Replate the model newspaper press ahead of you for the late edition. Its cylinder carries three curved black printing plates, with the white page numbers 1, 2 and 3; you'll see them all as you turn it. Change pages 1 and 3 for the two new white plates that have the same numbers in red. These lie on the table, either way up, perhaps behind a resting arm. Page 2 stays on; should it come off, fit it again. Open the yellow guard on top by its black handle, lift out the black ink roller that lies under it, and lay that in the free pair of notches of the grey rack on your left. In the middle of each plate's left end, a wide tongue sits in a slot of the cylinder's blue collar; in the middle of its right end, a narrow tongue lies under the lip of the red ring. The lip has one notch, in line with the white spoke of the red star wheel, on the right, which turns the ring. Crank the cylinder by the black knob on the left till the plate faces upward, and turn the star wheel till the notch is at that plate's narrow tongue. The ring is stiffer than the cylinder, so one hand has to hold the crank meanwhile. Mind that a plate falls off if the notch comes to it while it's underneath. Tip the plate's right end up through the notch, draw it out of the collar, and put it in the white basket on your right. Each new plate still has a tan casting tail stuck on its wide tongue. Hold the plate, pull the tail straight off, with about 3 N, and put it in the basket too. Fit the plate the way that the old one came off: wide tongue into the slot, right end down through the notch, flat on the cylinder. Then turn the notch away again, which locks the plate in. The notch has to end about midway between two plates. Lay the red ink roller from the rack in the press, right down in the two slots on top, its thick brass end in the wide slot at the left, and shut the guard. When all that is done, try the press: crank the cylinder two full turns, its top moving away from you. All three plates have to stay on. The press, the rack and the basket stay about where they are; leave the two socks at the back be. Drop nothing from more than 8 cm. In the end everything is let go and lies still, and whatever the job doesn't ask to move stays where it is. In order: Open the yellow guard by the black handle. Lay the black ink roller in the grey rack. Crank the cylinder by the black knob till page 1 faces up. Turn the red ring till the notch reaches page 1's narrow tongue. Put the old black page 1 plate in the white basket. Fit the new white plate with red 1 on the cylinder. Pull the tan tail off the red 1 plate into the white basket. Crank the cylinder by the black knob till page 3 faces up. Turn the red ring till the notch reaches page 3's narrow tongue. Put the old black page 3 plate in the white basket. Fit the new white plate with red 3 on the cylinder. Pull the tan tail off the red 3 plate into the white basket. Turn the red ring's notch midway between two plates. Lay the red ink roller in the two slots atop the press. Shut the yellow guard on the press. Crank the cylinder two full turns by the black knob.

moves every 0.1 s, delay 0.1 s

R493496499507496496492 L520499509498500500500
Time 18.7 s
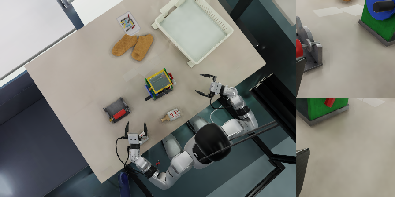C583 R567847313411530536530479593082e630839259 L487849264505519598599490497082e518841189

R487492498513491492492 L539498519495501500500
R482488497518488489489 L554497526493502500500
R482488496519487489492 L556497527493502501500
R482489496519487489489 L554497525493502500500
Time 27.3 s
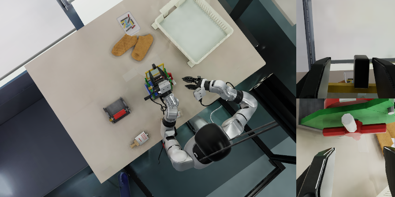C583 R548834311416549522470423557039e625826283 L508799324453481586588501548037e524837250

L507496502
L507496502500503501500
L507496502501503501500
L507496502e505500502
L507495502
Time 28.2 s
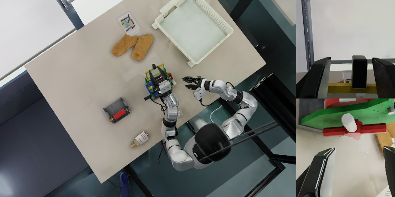C583 R548834311416549522470423557039e625826283 L508799324454481587588500547037e525837250

L505496501
L506497501
L506497501
L505497501
L505497502
L505498502
L505498502
L505498502
L505497501
L505497501
L504498501
L504497501
L506502498492506506500
L507507495483510510500
L509511493478513512500
L510514493476515512500
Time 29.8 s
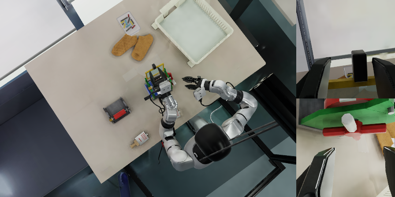C583 R548834311416549522470423557039e625826283 L509801323461488591591513540037e521835250

L508516493476514512500
L508516492476514512500
L509517492475514511500
L508518491475514511500
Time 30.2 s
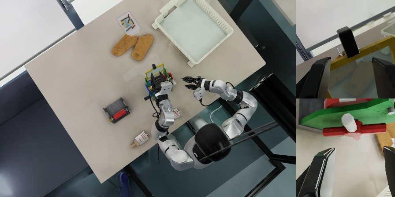C583 R548834311416549522470423557039e625826283 L512806320477509597591536518037e511829249

L507518491475514511500
L506519491475513511500
L506519491475513511505
L505519491475513511505
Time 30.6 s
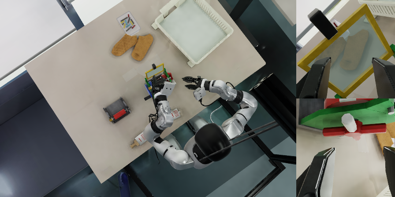C583 R548834311416549522470423557039e625826283 L514811316490535593585552490038e503817248

L504519490475512511500
L504518491475512511500
L504518490475512511500e496455491
L502517490476512511500e501457492
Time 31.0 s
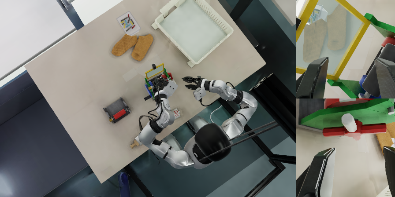C583 R548834311416549522470423557039e625826283 L516817312496559581571558460042e499803245

L502519490475512510500
L501519490475511510500
L498515491477510511500
L497512492478510512500
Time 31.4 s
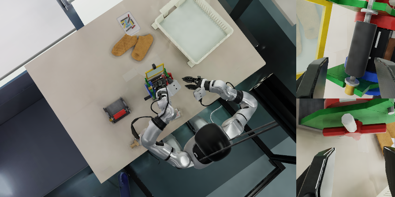C583 R548834311416549522470423557039e625826283 L518823307498581559553551432042e501790244

L497506496487506508500
L495500499495501503500
L496496502
L497493503
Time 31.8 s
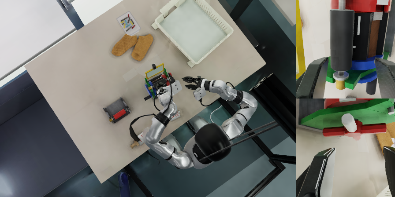C583 R548834311416549522470423557039e625826283 L518828304494589545542543420042e504786246

L497492504503499499500
L498492504503499499500
L497492504503498499500
L497492504503498500500
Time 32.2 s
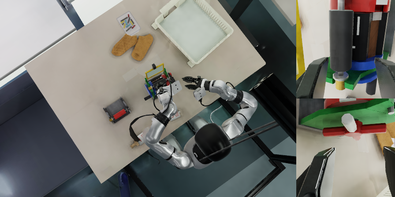C583 R548834311416549522470423557039e625826283 L518828304495589545542543420042e504786246

L497492504503498500500
L497492503503498499500
L498492504503498499500
L498492504503498499500
L498492504503498499500
L498492504503498499500
L498492504503498499500
L499493503503499499500
L499494502
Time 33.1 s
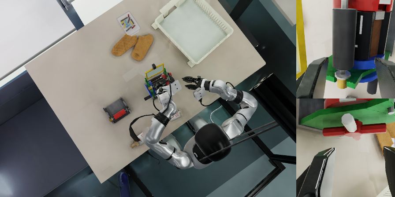C583 R548834311416549522470423557039e625826283 L518827305495589545543543421042e504786246

L499496501
L499497501
L499497501
L499497501
L499497501
L499497501
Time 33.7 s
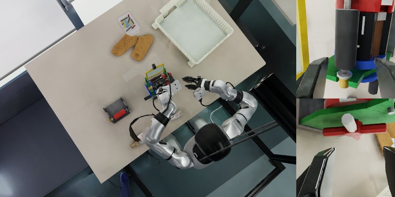C583 R548834311416549522470423557039e625826283 L518826305495589546543544421042e504786246

hold
hold
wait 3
L500508504
L499515509500501501500
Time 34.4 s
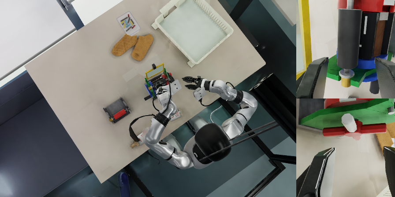C583 R548834311416549522470423557039e625826283 L517826305495588547543544422042e504786246

L499520512
L498521512501502502500
L497522512
L498521512501502502500
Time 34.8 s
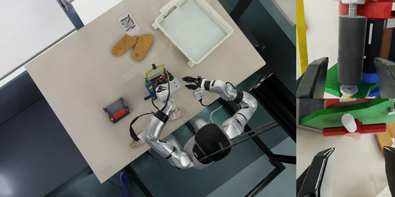C583 R548834311416549522470423557039e625826283 L517832309495588548542545421042e504789248

L499514508500502501475
L499507503500501501475
L500504501500501501487
L500503501500500501492
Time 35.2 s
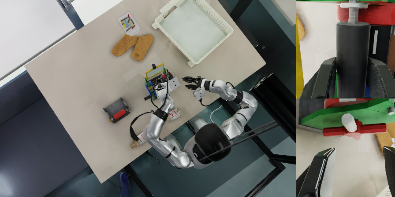C583 R548834311416549522470423557039e625826283 L517836311495588548541546421026e505792250

L500503501500500501492
L500503501500500501492
L500496501
L500489501
L496478499
L492473497
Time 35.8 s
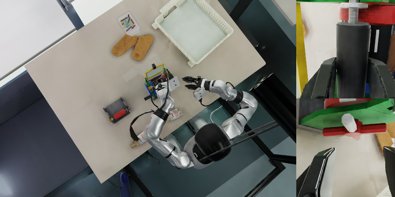C583 R548834311416549522470423557039e625826283 L517833311494587548540546421026e504791249

L477482488501502500490
L464492481503503501490
L455498475503504501490
L458502474502507501490
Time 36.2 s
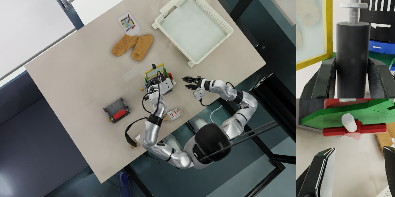C583 R548834311416549522470423557039e625826283 L505825307494585552541549423026e500788241

L458506475503507501490
L458509477503507501490
L459515480500503500490
L458518481497500499490
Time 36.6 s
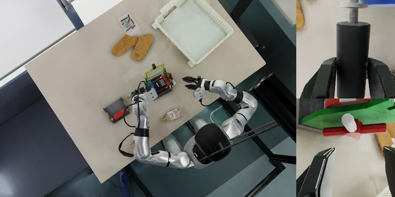C583 R548834311416549522470423557039e625826283 L488827298496583555537553423026e493791229

L458526481493496499490
L457531481491494499490
L458537483490492498490e498521513
L459539484490492498490e501524520
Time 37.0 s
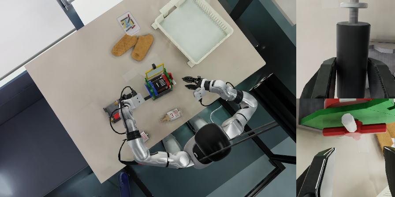C583 R548834311416549522470423557039e625826283 L472836291493588548542546422026e492795228

L469536489494494499490
L478532492497496500490
L487527495499497499490
L492520498
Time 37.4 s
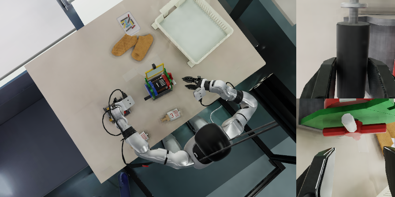C583 R548834311416549522470423557039e625826283 L462850287491591539548539421026e493803233

L496511499
L500505500
L502502501
L502502501
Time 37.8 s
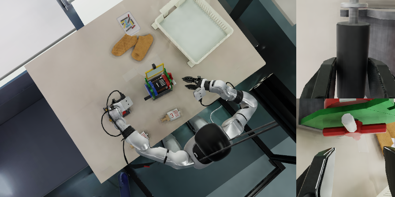C583 R548834311416549522470423557039e625826283 L460853287491591540549539422026e493805235

L501502500
L502502500
L503502501
L502503501
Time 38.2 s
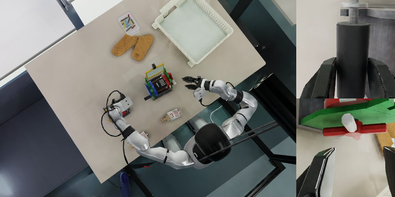C583 R548834311416549522470423557039e625826283 L460853287491591540549539422026e493805235

L501503501
L502502501
L503502501
L503502501
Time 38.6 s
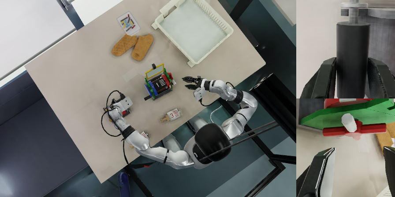C583 R548834311416549522470423557039e625826283 L460853287491591540549539422026e493806236

L502502500
L502502500
L502502500
L501502500
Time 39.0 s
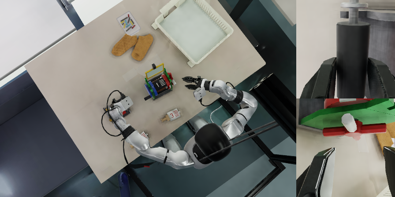C583 R548834311416549522470423557039e625826283 L460853287491591540548539422026e493806236

L501502500
L501502500
L502502500
L502502500
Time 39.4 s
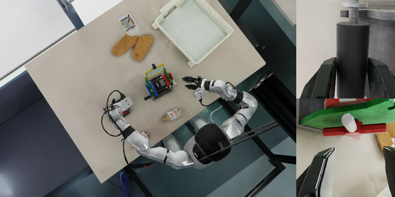C583 R548834311416549522470423557039e625826283 L460853287491591540549539422026e493806236

L502502500
L501502500
L501502500
L501502500
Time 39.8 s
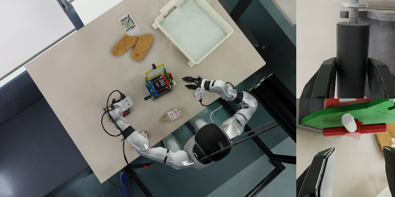C583 R548834311416549522470423557039e625826283 L460853287491591540549539422026e493805235

L502502501
L502502501
L502503501
L503503501
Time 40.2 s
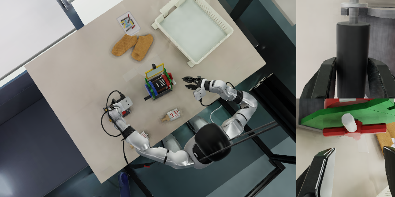C583 R548834311416549522470423557039e625826283 L459853287490591540549539422026e493806236

L503503501
L495509497498501503490
L487516492496501507490
L487520491496501507490
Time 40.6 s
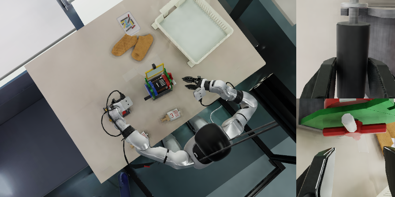C583 R548834311416549522470423557039e625826283 L458854287489591539548540421026e494806236

L492520493497500504490
L497516496
L499512498
L502508500
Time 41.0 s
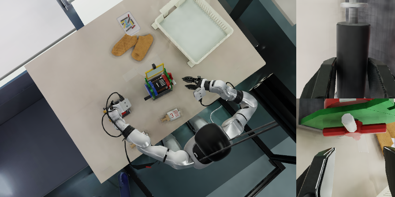C583 R548834311416549522470423557039e625826283 L455860285484592537546540420026e495809238

L505507502
L506506503
L506506502
L504506500501500497490
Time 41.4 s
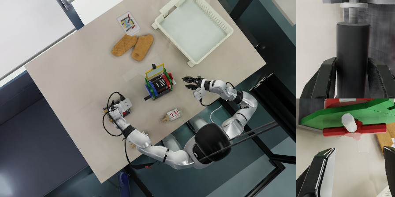C583 R548834311416549522470423557039e625826283 L456861285484592537545540420026e495810238

L503507500502501495490
L501506500503501494490
L501503498505499495490
L502503498504500497490
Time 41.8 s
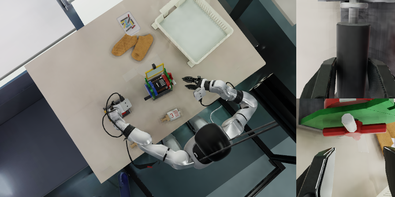C583 R548834311416549522470423557039e625826283 L456862285487591538547540421026e496812240

L502502499
hold
L502502500
L502502500e502502503
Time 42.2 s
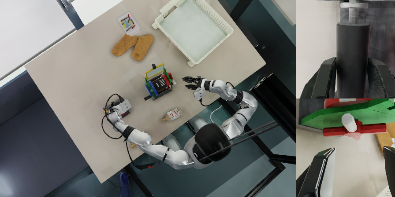C583 R548834311416549522470423557039e625826283 L457862285488591541547541422026e496812239

L502502500e503502505
L502502500e504503507
L501503500e505504509
L501502500e506505510
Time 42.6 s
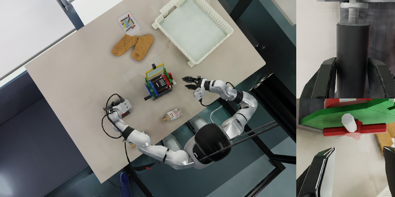C583 R548834311416549522470423557039e625826283 L457862285488590541547541422026e495811238

L501502500e505505509
L501502500e504505507
L501502500e504505507
L501502500e504505506
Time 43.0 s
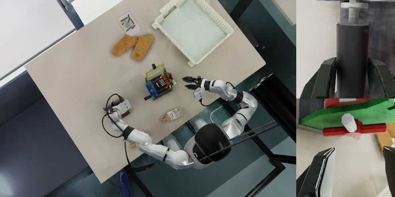C583 R548834311416549522470423557039e625826283 L457862285488590541548542422026e495811239

L501502500e504505506
L501502500e503504505
L501502500e503504505
L502502500e503504504
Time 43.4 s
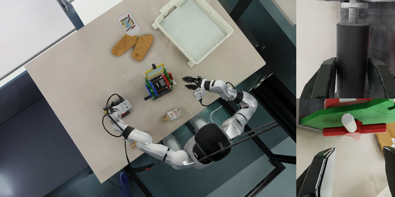C583 R548834311416549522470423557039e625826283 L457863285488590541548542422026e496812239

L501502500e503504504
L501501500e503504504
L501501499e503504504
Le503504504
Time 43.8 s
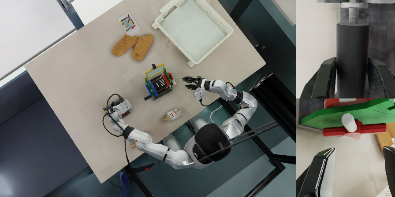C583 R548834311416549522470423557039e625826283 L457863285488590541547542422026e496811239

Le503504504
L501502499e504506505
L501502499e504507506
L501502499e505508507
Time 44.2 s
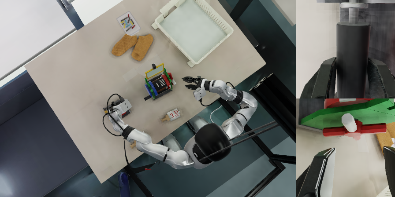C583 R548834311416549522470423557039e625826283 L457862285488590541547542422026e495811239

L500502499e505508507
L500502499e502504503
hold
hold
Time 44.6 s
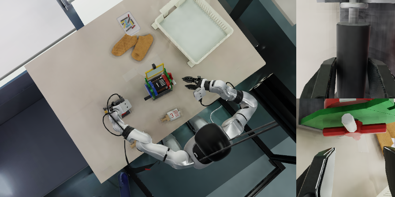C583 R548834311416549522470423557039e625826283 L457862285488590541547541422026e495811239

L500502499
L501502499
L500504500501500499490
L500505500503500500490
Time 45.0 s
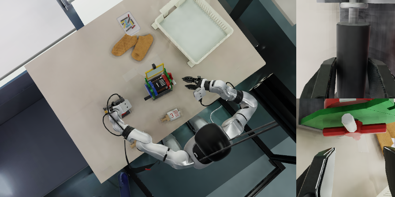C583 R548834311416549522470423557039e625826283 L457862285489590541547542422026e495811239

L500504500
L501503499
L501504499500500499515
L501504499499500500515
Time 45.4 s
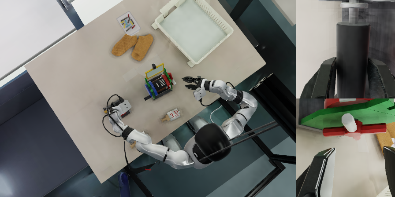C583 R548834311416549522470423557039e625826283 L457863285489589544547544423028e495811238

L500503498499500500510
L500503497
L500504497
L500503497
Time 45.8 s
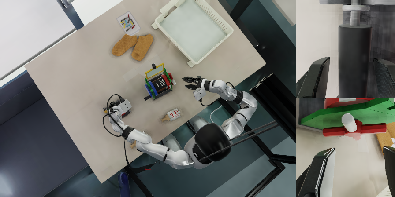C583 R548834311416549522470423557039e625826283 L457863286488589544546544423039e495810238

L502493492
L504483487
L507482485
L512491488497501498500
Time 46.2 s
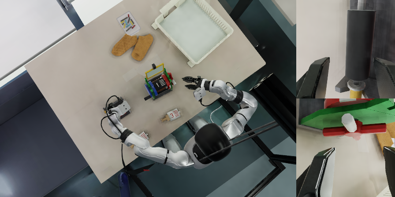C583 R548834311416549522470423557039e625826283 L456856283487588546547546424039e493804233

L507493489
L505496492
L503500495
L502502497
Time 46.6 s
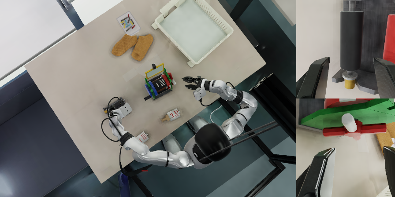C583 R548834311416549522470423557039e625826283 L458852280488589545546544423039e492798228

L501503497
L500503498
L500503498
L500502499
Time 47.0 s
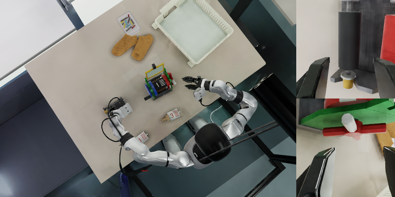C583 R548834311416549522470423557039e625826283 L458852280489589544547544423039e492797228

L500503499
L500503499
L500503499
L501503499
L501503499
L501503498
L501503499
L501503499
L500502499
L501502499
L500502499
L501503499
L500502499
L501502499
L501502499
L500502499
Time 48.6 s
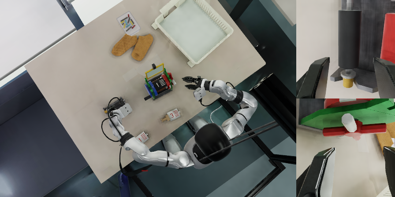C583 R548834311416549522470423557039e625826283 L458853280488589544546544423039e492798228

L500502499
L500502499
L501502499
L500502499
